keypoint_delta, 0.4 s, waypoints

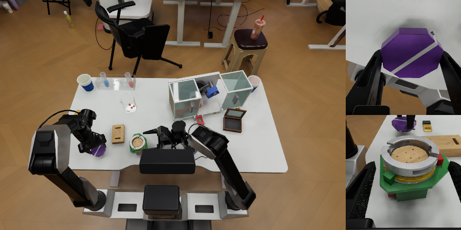R -127 819 336, -99 8 -9, -8 2 100, 82. L -360 854 309, 0 100 -3, 88 1 47, 64. Camera 896, 1 86 51, 100 -1 0

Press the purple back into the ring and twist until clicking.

R498500500501500495499499504 L613408504494493516524504537
